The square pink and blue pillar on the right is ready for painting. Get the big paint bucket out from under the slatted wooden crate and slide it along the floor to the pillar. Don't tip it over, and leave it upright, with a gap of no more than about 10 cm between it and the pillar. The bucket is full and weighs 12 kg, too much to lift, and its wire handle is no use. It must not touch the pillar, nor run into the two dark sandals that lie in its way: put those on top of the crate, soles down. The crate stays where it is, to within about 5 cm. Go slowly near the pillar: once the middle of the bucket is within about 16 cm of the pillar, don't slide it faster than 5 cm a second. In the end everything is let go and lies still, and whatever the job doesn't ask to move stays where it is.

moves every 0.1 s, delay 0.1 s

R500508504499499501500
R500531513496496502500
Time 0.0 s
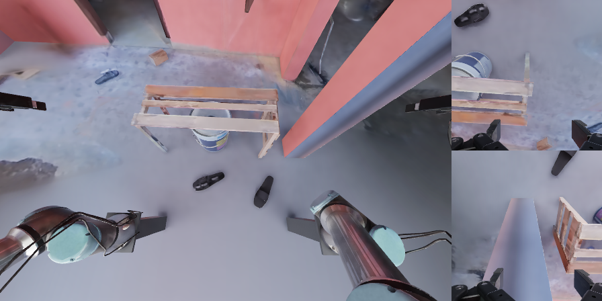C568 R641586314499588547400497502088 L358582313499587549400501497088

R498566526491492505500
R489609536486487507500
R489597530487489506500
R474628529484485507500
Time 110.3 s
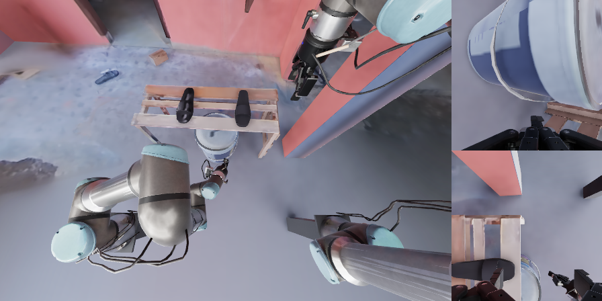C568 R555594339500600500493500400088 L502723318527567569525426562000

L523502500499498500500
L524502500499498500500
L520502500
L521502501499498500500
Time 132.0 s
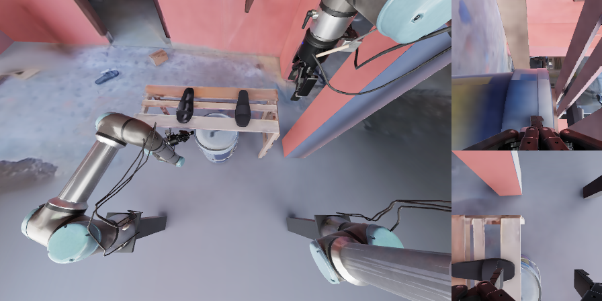C568 R555594339500600500493500400088 L442717369588508547507400504000

L505495493
L506495490
L500500500500500500500
L500500500
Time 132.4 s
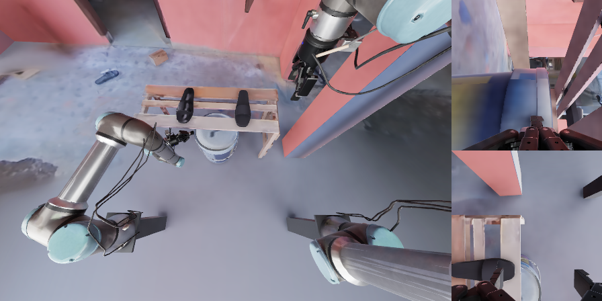C568 R555594339500600500493500400088 L442716369588508547507400504000

L499500502
L498500502
L497500501
L498500500
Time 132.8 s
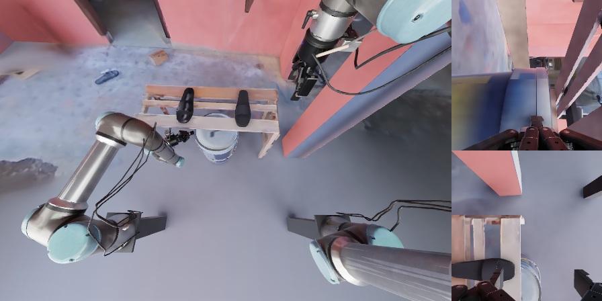C568 R555594339500600500493500400088 L442716369588508547507400504000

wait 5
L501500500
hold
L502499501
L503497500
L503496500
L503495500
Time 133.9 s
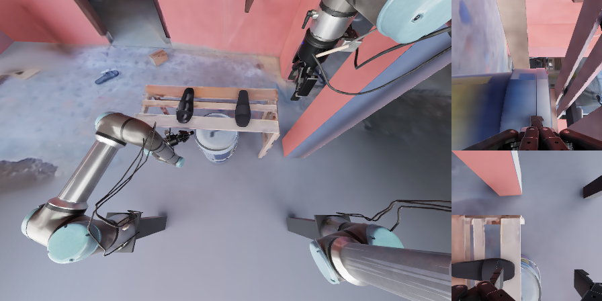C568 R555594339500600500493500400088 L442716369588508547507400504000

L503494500
L503494498
L504493495
L505494491500499500500
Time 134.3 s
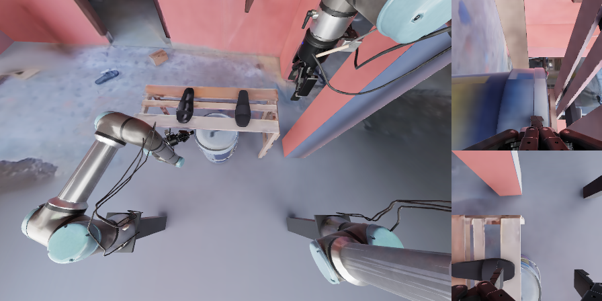C568 R555594339500600500493500400088 L442715369588508547507400504000

L505494487
L506495482
L507497479500499500500
L507498478
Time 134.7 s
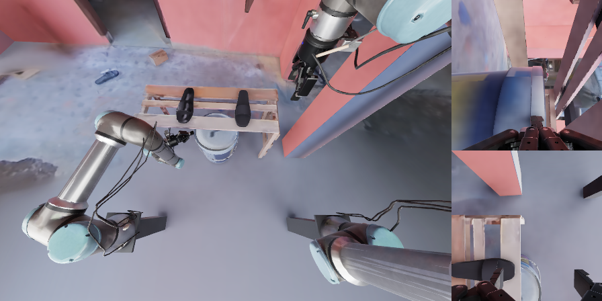C568 R555594339500600500493500400088 L442714367587508548507400504000

L508498475500498500500
L510498470
L511498469500498500500
L510498474
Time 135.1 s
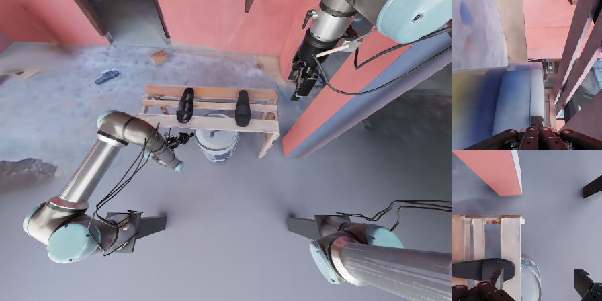C568 R555594339500600500493500400088 L443714364586508550507400504000

L512498470500498500500
L513499471
L514499469500498500500
L515499467
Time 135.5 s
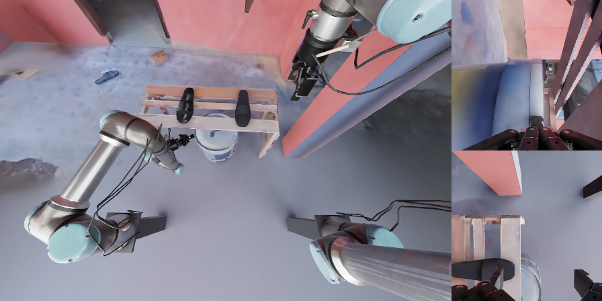C568 R555594339500600500493500400088 L444713360586508551507400504000

L516500465500498499500
L519500460500497499500
L518501462
L518501463500497500500
